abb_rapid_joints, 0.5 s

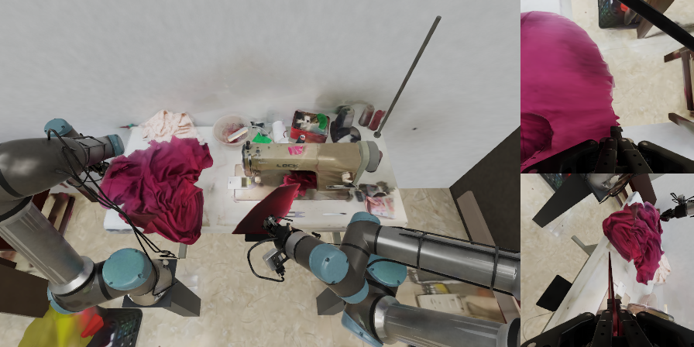R joints 152 -124 151 -160 -106 107, 119 -31 220, 55 43 -71, 56 44 70, 3. L joints 109 -70 118 -139 -91 26, 443 660 18, 3 -1 -100, 13 99 -1, 0. Camera -200 -9 1072, 52 0 -86, -1 -100 0
T_ROB_R: MoveAbsJ [151.5,-123.6,151.3,-159.9,-106.2,107.5], vmax, fine, tool0;
T_ROB_R: g_MoveTo 3.3;
T_ROB_L: MoveAbsJ [108.9,-70.4,118.2,-139.4,-91.3,26.2], vmax, fine, tool0;
T_ROB_L: g_MoveTo 0.0;

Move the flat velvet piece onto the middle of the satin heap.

T_ROB_R: g_MoveTo 0.0;
T_ROB_L: MoveAbsJ [106.5,-73.6,123.3,-141.3,-91.3,23.8], vmax, fine, tool0;
